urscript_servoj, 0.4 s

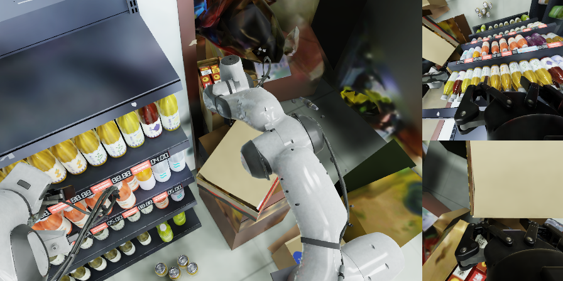R joints 9 71 -13 -61 9 124 -43, 718 -291 -573, -14 -10 -99, -64 76 1, 89. L joints 3 -63 8 -161 3 127 7, 349 333 -76, 49 -1 -87, 1 100 0, 89. Camera -12 47 660, 47 -14 -87, -29 -96 0
servoj([0.1519, 1.2469, -0.2287, -1.0644, 0.1536, 2.1580, -0.7575]) # right
rq_move(1) # right
servoj([0.0575, -1.1060, 0.1482, -2.8060, 0.0573, 2.2084, 0.1227]) # left
rq_move(0) # left

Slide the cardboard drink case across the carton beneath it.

servoj([0.1590, 1.2307, -0.2278, -1.1120, 0.1427, 2.1689, -0.7619]) # right
